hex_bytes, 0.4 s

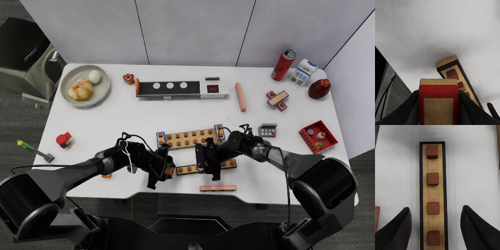R 40 809 216, -48 87 -6, -13 -1 99, 44. L -69 781 187, 41 91 -1, 31 -13 94, 31. Camera 859, -1 91 42, 100 1 0

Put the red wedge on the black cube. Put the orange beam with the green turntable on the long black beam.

8008008007EF7F67EB8BA8647947F28BF879B7DFFF
